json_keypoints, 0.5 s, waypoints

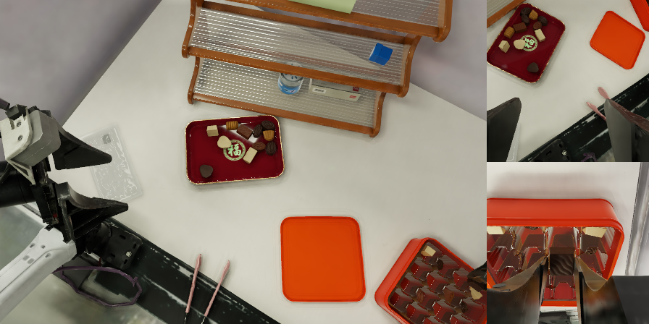R 344 -445 95, 15 -2 -99, -16 -99 0, 26. L 135 213 319, 70 -56 -44, -50 -83 24, 86. Camera 150 -2 761, 23 14 -96, 51 -86 0
{"right": {"points": [326.6, -441.8, 213.7, 347.7, -422.0, 95.0, 340.4, -467.0, 95.0]}, "left": {"points": [50.1, 279.6, 371.6, 107.9, 168.8, 331.5, 161.4, 256.8, 306.0]}}

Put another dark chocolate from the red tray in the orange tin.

{"right": {"points": [324.3, -441.6, 194.5, 345.3, -425.1, 75.9, 339.3, -463.7, 75.9]}, "left": {"points": [49.5, 278.1, 372.3, 107.8, 167.9, 331.2, 160.7, 256.5, 306.1]}}
